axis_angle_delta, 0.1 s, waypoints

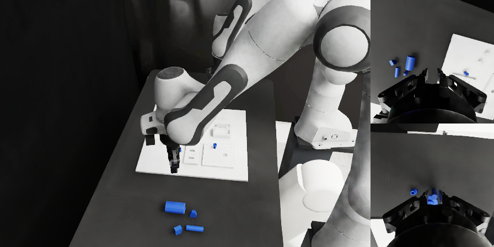R 376 -471 44, 0 0 -100, -100 -4 0, 32. L 488 82 104, -1 2 -100, 29 -96 -2, 27. Camera 345 798 880, 11 -76 -64, -99 -15 0

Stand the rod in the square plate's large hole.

right position: -0.1 0.0 0.0; rotation: -0.60 0.03 -0.80 0.4
left position: -1.8 2.7 0.8; rotation: -0.45 -0.08 0.89 2.4; gripper: 2.7
